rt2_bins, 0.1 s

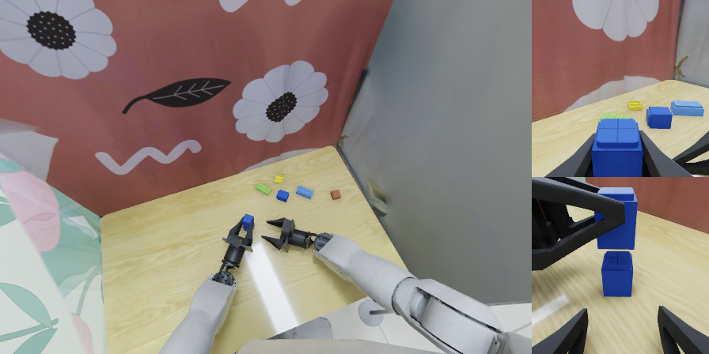R 456 59 33, 32 93 -20, 95 -33 0, 54. L 469 126 92, 94 -34 8, -34 -94 0, 31. Base. Head 0 61. Camera 160 60 962, 49 0 -87, 0 -100 0

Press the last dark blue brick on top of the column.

0 128 128 128 128 128 128 97 127 130 124 129 129 128 197 128 128 128 128 128
